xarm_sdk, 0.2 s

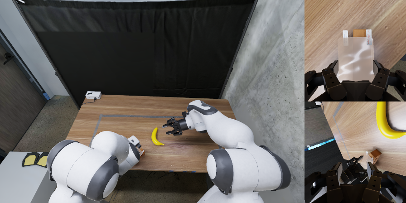R 461 -99 234, 3 84 -54, -38 -49 -78, 50. L 360 127 61, 18 -19 -97, -74 -67 0, 65. Camera -75 18 1103, 67 -2 -74, -1 -100 2
right.set_servo_cartesian([460.6, -98.8, 233.9, -124.8, 17.3, -14.1])
right.set_gripper_position(502)
left.set_servo_cartesian([360.4, 126.7, 61.3, -179.9, -15.1, -47.6])
left.set_gripper_position(651)

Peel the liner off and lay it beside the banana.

right.set_servo_cartesian([494.9, -79.4, 204.5, -120.2, 13.5, -3.0])
right.set_gripper_position(475)
left.set_servo_cartesian([359.7, 126.0, 83.2, -180.2, -15.0, -48.0])
left.set_gripper_position(540)
